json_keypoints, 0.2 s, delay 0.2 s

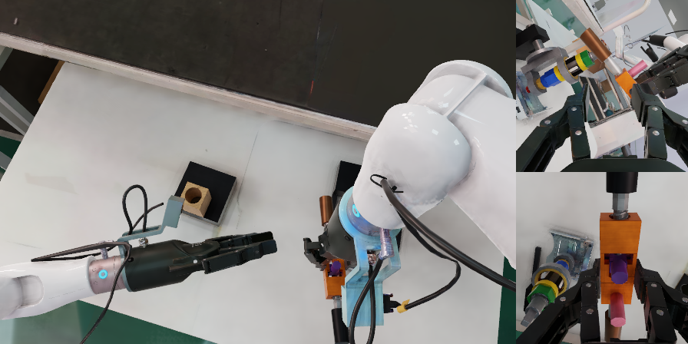R 350 -95 257, -9 -1 -100, -22 97 1, 32. L 367 14 232, 39 -92 0, -42 -18 89, 46. Camera 232 5 931, 34 7 -94, 20 -98 0
{"right": {"points": [360.8, -94.2, 376.6, 355.5, -120.5, 256.8, 343.9, -69.9, 257.4]}, "left": {"points": [320.0, 124.3, 231.6, 352.8, 8.0, 261.2, 380.5, 19.5, 202.8]}}

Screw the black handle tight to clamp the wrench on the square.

{"right": {"points": [358.6, -100.3, 421.3, 349.5, -114.5, 302.0, 350.3, -94.5, 301.3]}, "left": {"points": [324.8, 113.4, 232.2, 366.5, 0.8, 264.4, 376.7, 4.9, 200.6]}}
